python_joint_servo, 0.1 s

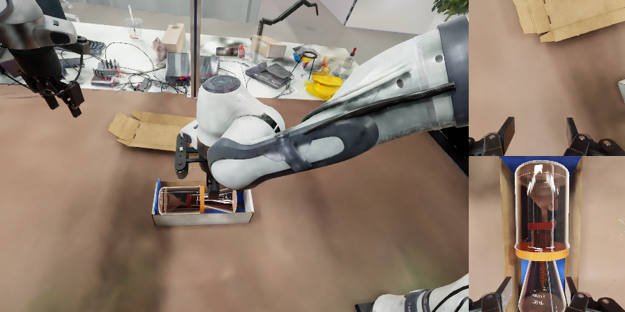R joints 44 22 9 -114 -5 136 -35, 363 -41 132, 0 0 -100, 100 0 0, 64. L joints -23 1 2 -119 1 120 4, 515 341 281, 0 0 -100, -41 -91 0, 64. Camera 3 2 717, 63 -16 -76, -9 -99 13
right.servo_j([0.765, 0.376, 0.162, -1.994, -0.086, 2.366, -0.608])
right.gripper.move(0.064)
left.servo_j([-0.393, 0.010, 0.029, -2.084, 0.013, 2.098, 0.061])
left.gripper.move(0.064)

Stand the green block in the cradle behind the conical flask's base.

right.servo_j([0.728, 0.391, 0.153, -1.974, -0.084, 2.360, -0.664])
left.gripper.move(0.065)
